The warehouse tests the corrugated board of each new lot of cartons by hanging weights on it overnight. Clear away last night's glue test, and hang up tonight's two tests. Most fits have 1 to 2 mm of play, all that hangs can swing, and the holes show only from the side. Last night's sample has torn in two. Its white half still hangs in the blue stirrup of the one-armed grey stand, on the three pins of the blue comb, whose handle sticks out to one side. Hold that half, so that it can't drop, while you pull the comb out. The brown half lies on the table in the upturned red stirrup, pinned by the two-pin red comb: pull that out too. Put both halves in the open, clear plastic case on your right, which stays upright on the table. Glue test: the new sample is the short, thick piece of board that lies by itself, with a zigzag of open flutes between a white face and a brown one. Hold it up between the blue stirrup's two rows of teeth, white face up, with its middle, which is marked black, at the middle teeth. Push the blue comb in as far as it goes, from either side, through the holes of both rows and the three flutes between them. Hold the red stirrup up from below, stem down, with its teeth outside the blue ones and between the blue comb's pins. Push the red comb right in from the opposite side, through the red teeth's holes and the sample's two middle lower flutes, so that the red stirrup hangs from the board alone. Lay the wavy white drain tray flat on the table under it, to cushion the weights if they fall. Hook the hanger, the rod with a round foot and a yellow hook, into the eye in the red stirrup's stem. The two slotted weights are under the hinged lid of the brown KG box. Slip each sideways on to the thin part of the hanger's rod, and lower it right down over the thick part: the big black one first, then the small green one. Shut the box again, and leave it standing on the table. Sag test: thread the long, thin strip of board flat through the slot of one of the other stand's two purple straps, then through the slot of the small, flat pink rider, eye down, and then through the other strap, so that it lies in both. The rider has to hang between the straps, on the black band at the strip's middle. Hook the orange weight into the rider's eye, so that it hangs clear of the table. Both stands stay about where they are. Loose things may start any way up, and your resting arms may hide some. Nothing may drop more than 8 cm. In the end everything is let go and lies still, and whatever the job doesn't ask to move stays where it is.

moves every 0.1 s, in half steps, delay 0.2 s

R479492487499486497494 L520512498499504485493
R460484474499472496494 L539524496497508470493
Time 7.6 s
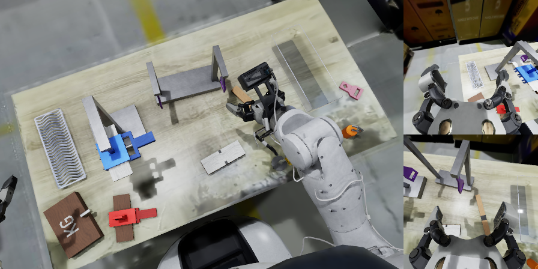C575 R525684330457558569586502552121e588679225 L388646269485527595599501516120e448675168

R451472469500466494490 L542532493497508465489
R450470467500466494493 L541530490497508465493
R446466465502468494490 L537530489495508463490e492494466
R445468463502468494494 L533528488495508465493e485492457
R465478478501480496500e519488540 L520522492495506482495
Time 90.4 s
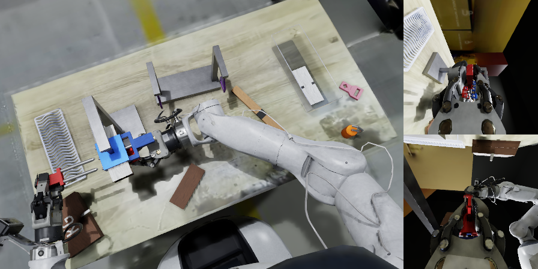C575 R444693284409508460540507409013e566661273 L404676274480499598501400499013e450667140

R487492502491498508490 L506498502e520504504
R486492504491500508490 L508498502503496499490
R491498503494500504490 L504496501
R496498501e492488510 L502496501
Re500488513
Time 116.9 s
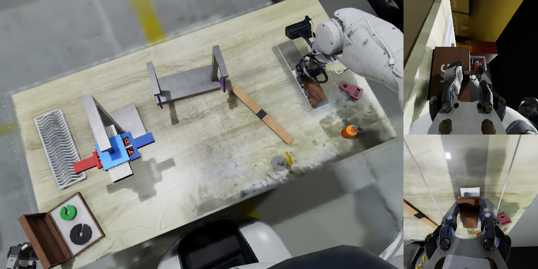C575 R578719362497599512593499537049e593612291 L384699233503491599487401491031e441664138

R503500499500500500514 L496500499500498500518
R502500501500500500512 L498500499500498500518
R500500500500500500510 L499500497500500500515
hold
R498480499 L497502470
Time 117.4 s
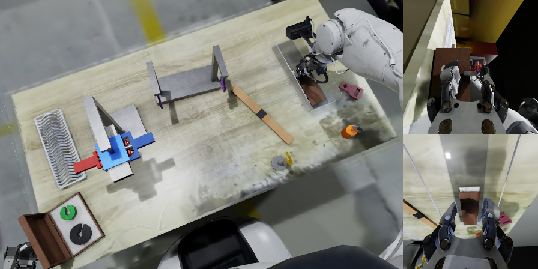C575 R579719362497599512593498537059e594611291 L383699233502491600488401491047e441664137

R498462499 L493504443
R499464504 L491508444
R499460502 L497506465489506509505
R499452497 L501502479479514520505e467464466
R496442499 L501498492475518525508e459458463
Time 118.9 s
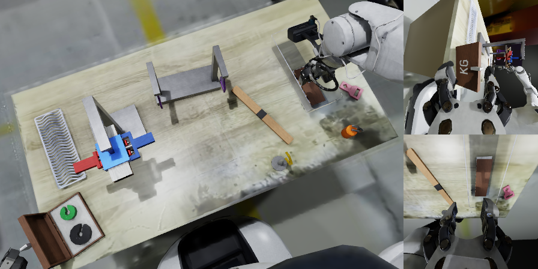C575 R572695341499600507593498537054e612596280 L381700230521542589542415530069e425647127

R474492431e533512477 L497490547482516530505
R472492432496500501495 L495488555482516530508
R474492431 L495490559480518529505
R478490434 L496488568481518527509
R478488434497498501500 L499488573479516527506e449490559
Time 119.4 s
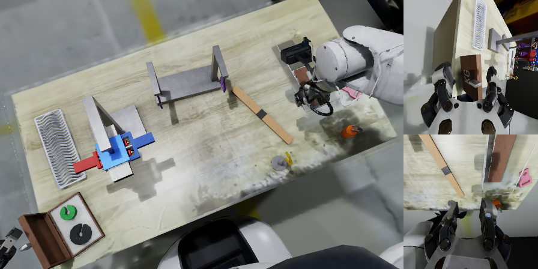C575 R566693324500600504593499537048e619596274 L378699242517562576567436537080e415642133

R484490459 L505490550488512517500e470500541
R488492465 L514490553490510511508
R488492458 L518500561482510515507
R485492455498498499495 L518492567484510518505
R485492457498498499493 L532498563486508518508
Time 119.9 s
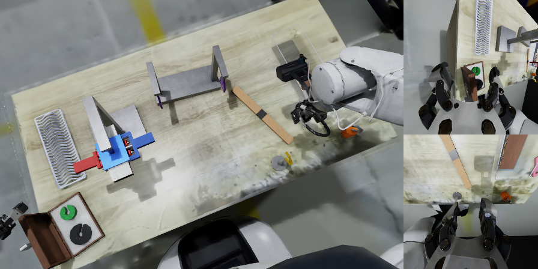C575 R563691311500600503593499537048e623598270 L378698256512576564580455539092e405641145

R487492456500498500495e515518486 L545506563486506518508
R487494451e518522485 L555510562486508517505
R485500451 L560520549487506519508
R487502451497500501500 L563532538487502521507
R487504456 L567536528488502517505
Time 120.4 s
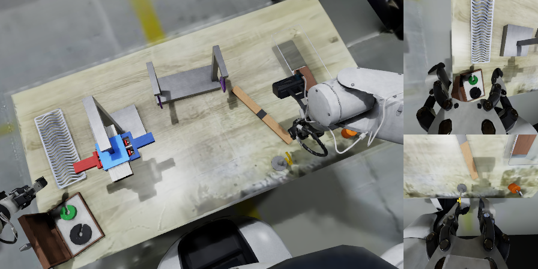C575 R560690300500600503592499538042e626600268 L385701270498585552588477541103e401643158

R492502474 L546520519493504508500
R495504477498498499495 L535520507496502507507
R495506477498498499495 L529524501494498511507
R493506477 L537528502495500509505
R495506482 L533520502496502507500
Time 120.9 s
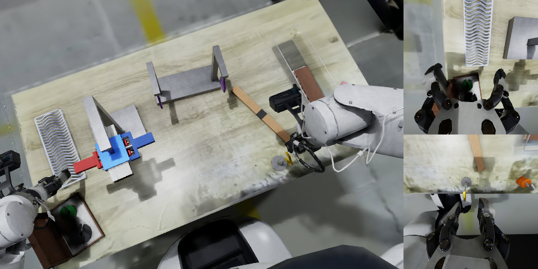C575 R558690293500600501592500538038e627602267 L394708273487588546590491543113e403647165

R496504486 L527516502
R496504488 L523512501497500503500
R497504489 L518512502
R497502489 L520510502499502504500
R497502491 L518510502499500504500
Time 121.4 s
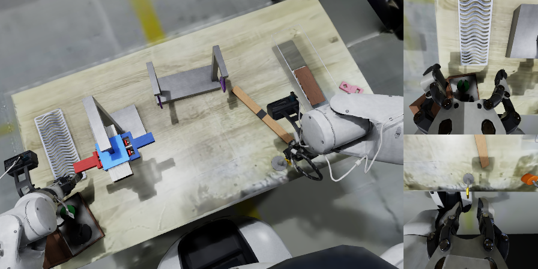C575 R557691289500600501592500539037e627602267 L398712273482588543590497544114e404650167

R497502491 L521510501499500504500
R498502493 L516506501
L512502502
Re497492503 L508500502
Re497490503 L508500501
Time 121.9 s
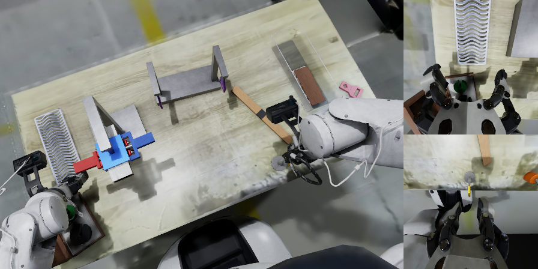C575 R556691288500600501592500539037e627602267 L400714273479588542590500544114e405651168

L508500501
L508500501
L508500501
L508500501
L508500501
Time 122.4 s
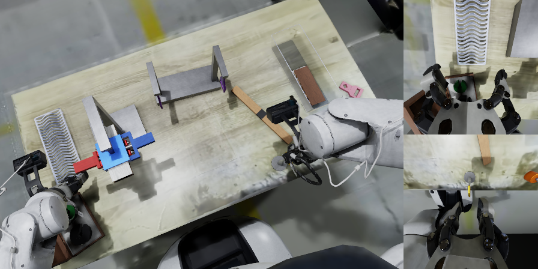C575 R556692288500600501592500538037e627601267 L400714273479588542590500544114e405651168

L506502500
hold
hold
hold
hold
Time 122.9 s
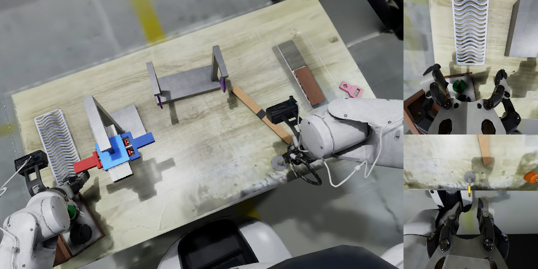C575 R556692288500600501592500539037e626601267 L401714274479588542590500544114e406652169

R499522502 L495520509
R499540502497498501500 L492536516
R504540499 L491534514
R504532501 L492526512
R502526501 L492522512
R502524501500498500500 L494520511
R501520503 L494516511
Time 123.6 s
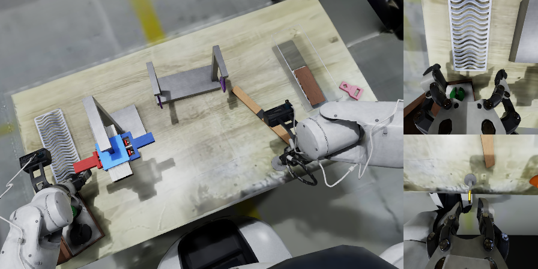C575 R556700288499600500592501540037e625602270 L399721277479588542590500544114e408654172

R501516503 L495512509
R502514501 L496512507
R502514501 L496512507
R502516501 L496512507
R501512503 L496508507
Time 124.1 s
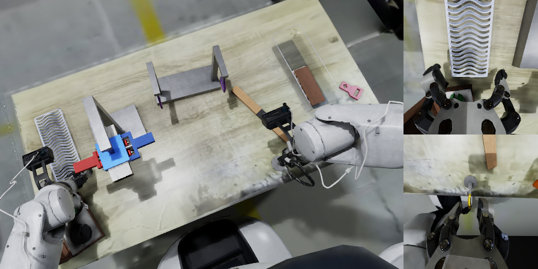C575 R556704288499600500591501541037e623602271 L399725278479588542590500544114e409655174

R502506501501500498464e492492506 L497504503498502499460
R501502503501500498464e494492504 L499500502500502500460
R501500503500500500477 L497498501500500500460
R501500503500502500495 L497500501500500500460
R501500503500502500495 L498500499500500500460
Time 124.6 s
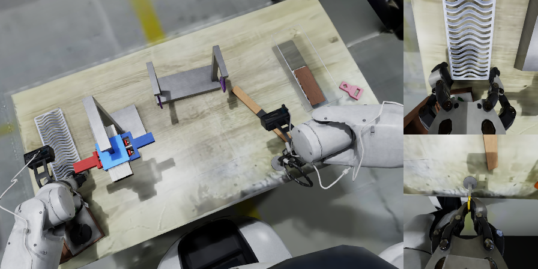C575 R556705288499600500591501541006e622602273 L398726279480588542590500543090e409656175

R501500503500502500495 L500498500500500500460
L499498502
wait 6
R493476496 L501466498
R485452493499502504495 L501430498
R463450490499504510495 L502424482501512503490
R453462489498506512495 L509438461501524503490
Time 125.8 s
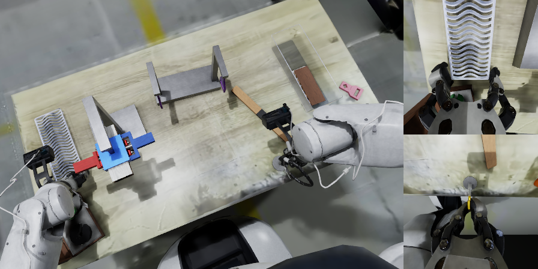C575 R555701287499600499592501539006e623602272 L399720278480589541590500543090e408654173

R465478491499504508495 L509468461499520502490
R464488488498504508495 L513482454501520503490
R451490482496506511495 L524486440501524503490
R449490481496506511495 L524488434501524504490
R441494481494510513495 L527494437501528504490
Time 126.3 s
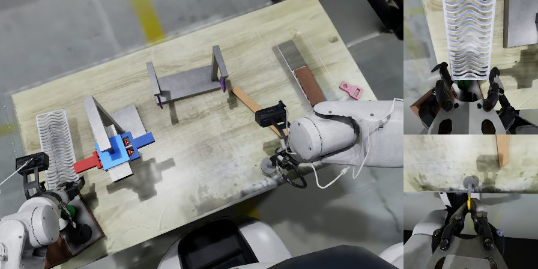C575 R545695284489599497594511533006e622602273 L402711268487588545597502525090e402645162

R432496482491512514495 L529502436501532504490
R451500488495508509495 L520504452499522504490
R451502488496510505495e465494529 L514504465497522503490
R439504482496514507495e455496536 L513502475499530504490
R452504486499508504495 L506502481499522504490e496482486
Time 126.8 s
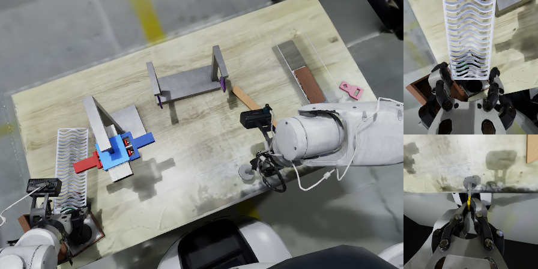C575 R531694280479598493595522521006e616604278 L408711256495588548600505501090e399635150

R454504481499510502495 L505500485498522506490e499488491
R440502476499516502495 L509500486498530506490
R453502476499510502495e453492527 L504500489499522504490
R454502474500510500495e442484529 L503500491497522503490
R447500474505514497495 L508502488497530503490
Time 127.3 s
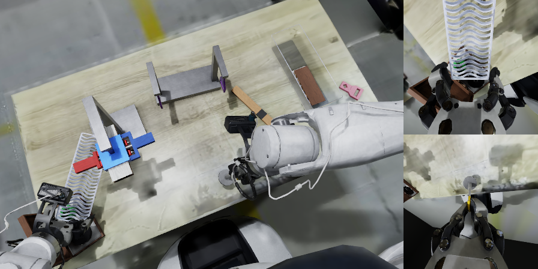C575 R517695275475597494596525509006e605605286 L410711252503588547597509478090e397630148

R453498476504508499495 L504500493499522504490
R452496474501510496495 L506500494501522504490
R441494474501516492495e395460524 L516500495501530503490
R451494482502508494495e409450514 L510502495499522502490
R454498491504508493495 L515504499500522500490
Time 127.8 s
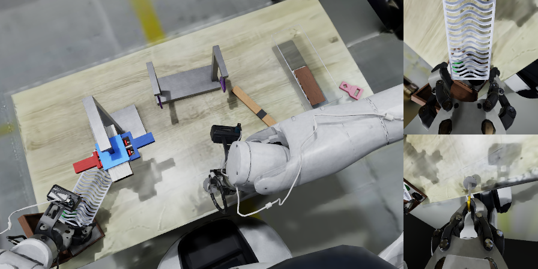C575 R504694268479598497598521495006e588602292 L414711250512589544589511455090e396628149

R442500485501516490495 L525506502503530499490
R450498486500510494495 L520504502503522499490
R448502485500508494495 L523510507501520498490
R440508483497514489495e401482486 L535518516499528496490
R449504483499510491495e418480486 L529514514500522494490
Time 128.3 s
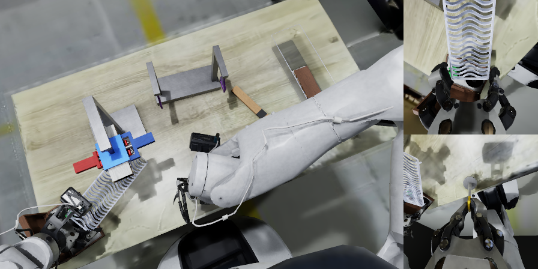C575 R493694265486599499598514485006e566596293 L419713250521589541577511437090e397630151

R451508488503510491495 L522518522498522493490
R445514482502514488495 L524528529494528494490
R454510481501508492495 L522522528496518494490
R465516486502506494495 L506518538496514494490
R470522488502508494495 L499522542495514496490
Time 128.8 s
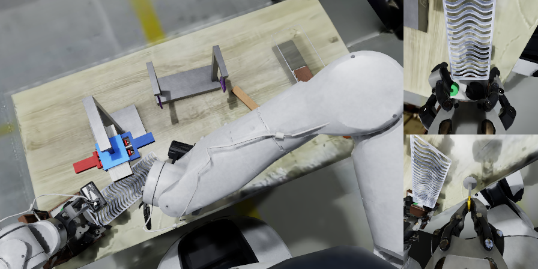C575 R480696259495600499597505475006e547595289 L426719255534588532562504422090e399640159

R477522488500506494495 L497518541497510497490
R485520493 L492512531e493496542
R491518497 L489508528e486484535
R493516496501502498495 L484506524
R494512498 L487504519
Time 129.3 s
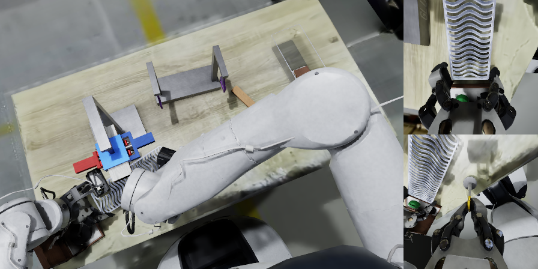C575 R475701257498600499596501471006e538598286 L425723263539588526556500417090e400645170

R496510499 L495504515
R498512499e497520501 L496506511e490486518
R500512500e499524502 L497508509e488480517
R501512498 L491510508
R500512500 L491510510
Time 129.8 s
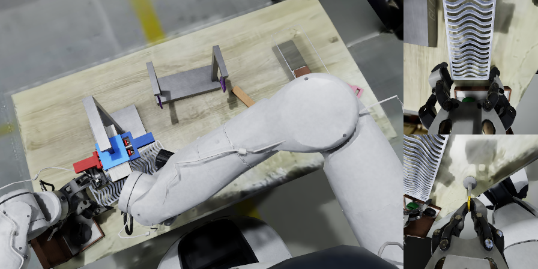C575 R474703257499600499595501470006e537601286 L424725267539588527556500417090e399643175

R499508502 L498506508
R500504500 Le494488506
Le492486504
L496500499
hold
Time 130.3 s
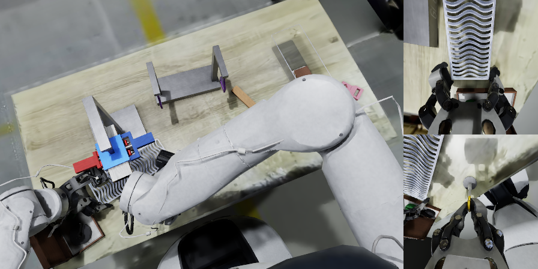C575 R473705257499600499595501469006e537603286 L423726268539588526556500417090e399642178

hold
hold
hold
R500504500 L498498499500498500515
R500506500 L498498499500500500515
R500504500501500498520 L501500498500500500513
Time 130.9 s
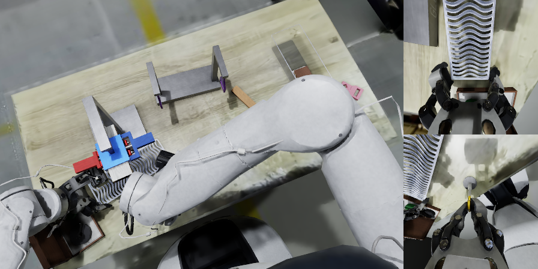C575 R473705257499600500595501470006e537603286 L423726268539588527556500417090e398641178

R502504501501500498520 L501500498e490484505
R502502501501500498516 L485488482e481468487
L469476467501498503500
R501470503e511492506 L469472465504492501500
R501440503e519474506 L482474467504488499500
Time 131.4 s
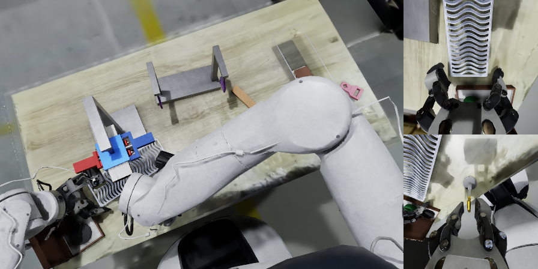C575 R473706256499600500595500470025e537602286 L419724265538588528557501418103e396637175

R497444501 L491482476503490499500
R520462515499496510500 L494482479503488499500
R548472528497490516500 L495478482504482499500
R549476529496492513500 L495482482504484499500
R550486527496492513500 L501488484504488499494
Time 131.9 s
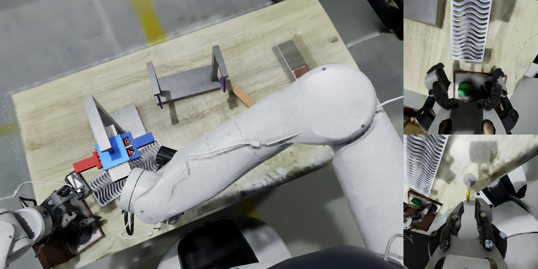C575 R478695259494600499596505473025e546599289 L416718260534587536568504426103e393630166

R557492531494490517500 L502490486504486499494
R567496535494490519500 L504488487504484499500
R544500519496494511500 L505492491502490501500
R544500519495494509507e570494498 L504494493502492501500
R552496528495490515507e592492490 L502492492504486499500
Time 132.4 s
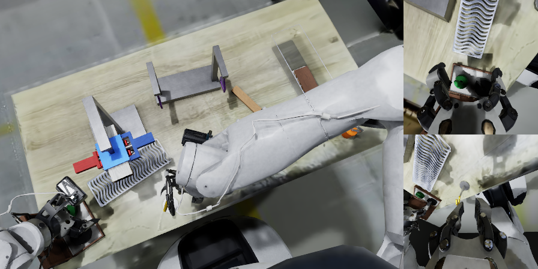C575 R490693267481598495596518480025e572600294 L416715257529585543576506435098e392625159

R567496545497492516500 L503492491504484499500
R542498524497494509500 L505496491503492499500
R540498526498494508500 L506496494503490499500
R551496531498488512500e574488474 L504496495503484499500
R563498544498490514500e585484465 L507494492503484499500
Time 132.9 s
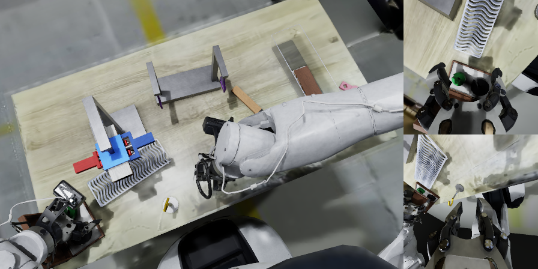C575 R501692274471595489595528490031e591601291 L415714256524584549583509445098e392622156

R541498530499496508500 L506496494502492501500
R538500531498496506506 L506498494502492501495
R546498538499488510506 L504496495502486501495
R558500553501488511500 L507496492503484499500
R537500535501494504500e527488482 L506500494503492499500
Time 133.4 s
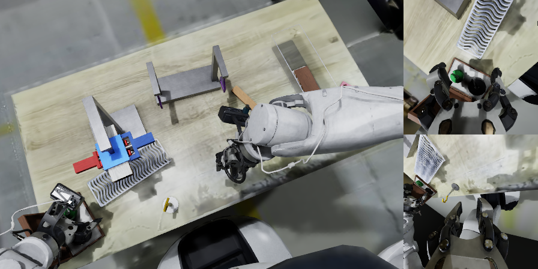C575 R513693282463591484593537499036e605599285 L416712255517582554589510457094e392620154

R537502535501494503500e518488485 L506502494503490499500
R546500540503486505500 L504500493502486501500
R558504555504486506500 L509498490503484499500
R537502535503492503500 L509500492501490498500
R537504533502492501506 L509502492501492498500
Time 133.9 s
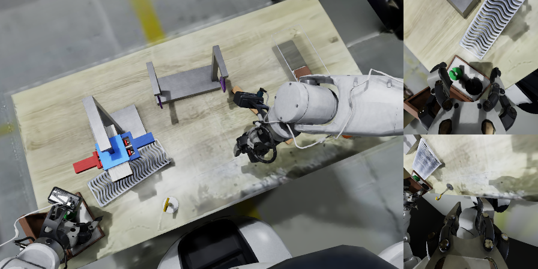C575 R524693292460590481590542511037e613598280 L416712254510581558594511469093e392619152

R548504539504486501506 L506500496502486501500
R560506554506486502500 L509500492503484499500
R536502533504492501500e516512489 L511502493501492498500
R538504531504492499500e516514490 L508502494500490500500
R548504535504484501500 L504500495502484501500
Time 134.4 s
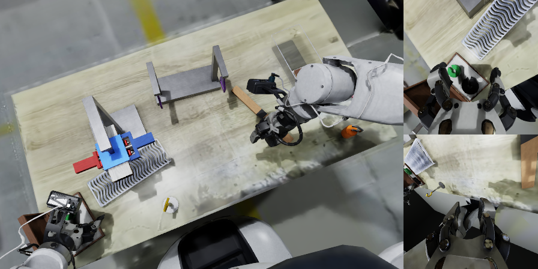C575 R535694301461590480588542521042e617599277 L417711253504579561597511479093e393618151

R562506548506484502500 L513500494503484497500
R539504530504492501500 L513502494501492496500
R539504528503492499505 L510502495501492498494
R552502534505484497505 L508500494503486499494
R565504547507484498500 L513502494503484499500
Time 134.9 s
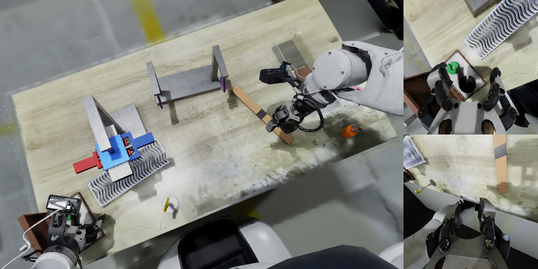C575 R546695308463590477583543535044e619601275 L416711252496578562599512491091e393619151

R539502528503492499500e508512496 L513502494503492499500
R542504526503494497500e508514494 L511502493503492499500
R551504530504486499500 L505502491503486499500
R565504538505486497500 L509502490503484497500
R542502524503492497500 L511502493501490496500
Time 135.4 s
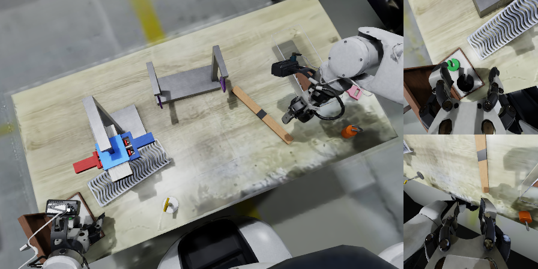C575 R559696316468592476579540547046e620602275 L417711251488576563599513504088e393621151

R544504521503492497506 L509502490501490498500
R555504524504488495506 L505500491503486499500
R569504533504488493500 L510502489503484497500
R543502523503492497500 L509502492501490496500
R544504521503494497500 L509502490501490496494
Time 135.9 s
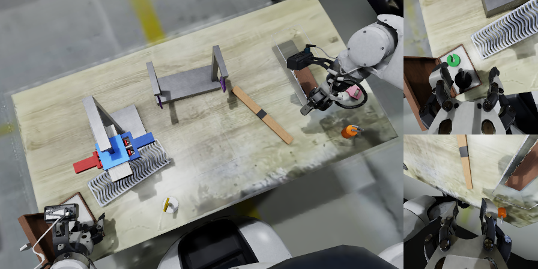C575 R573697323473594476574535558052e620602275 L417711249480575563598512517088e394623151

R556506523506490496500 L506500489503486499494
R570508529507490492500 L508502488503484497500
R545504517504494495500 L509500492503492497500
R545508517506494496506 L506500489503492497500
R556512523509490497506 L502500486503486497500
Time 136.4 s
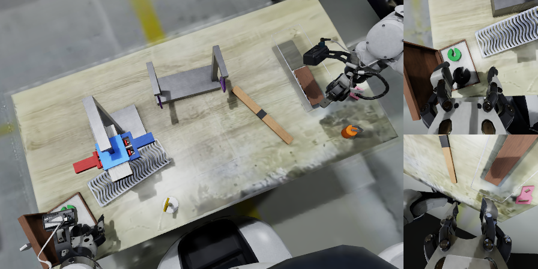C575 R585698329479595479571530564052e620603275 L417711247475574562596510528082e395625150

R569516527511492497500 L502502482503482497500e511518485
R544512514507498498500 L506502489501490498500e511518487
R543514516509498499500 L505502485501490496495
R553520524513492498500 L502500482503486497495
R570524525514492496500 L501504477504484495500
